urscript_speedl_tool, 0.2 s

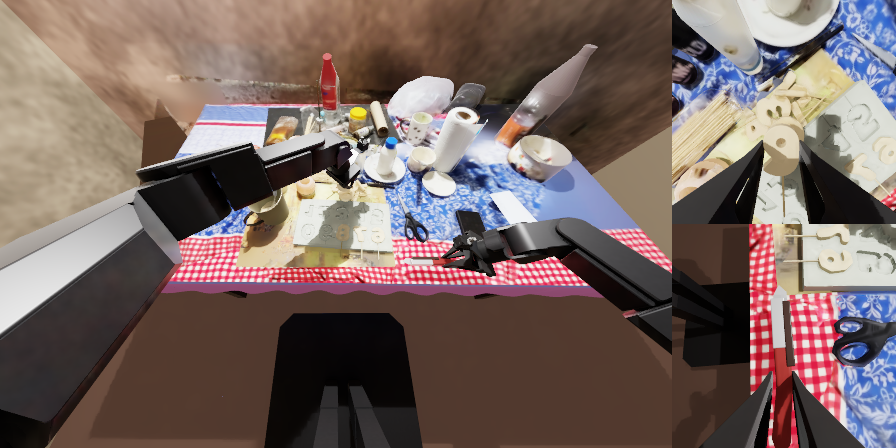R 302 498 168, -55 84 2, 6 1 100, 21. L 32 467 427, 23 96 19, 66 -1 -75, 37. Base. Camera 546, 0 87 50, 100 0 0

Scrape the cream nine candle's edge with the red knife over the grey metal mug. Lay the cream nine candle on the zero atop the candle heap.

speedl(in_tool([-0.020, -0.013, 0.032, 0.02, 0.01, -0.01]), a=5) # right
rq_move(255) # right
speedl(in_tool([-0.006, 0.000, 0.041, 0.05, -0.05, 0.01]), a=5) # left
rq_move(255) # left
set_base([0.000, 0.000, 0.00])
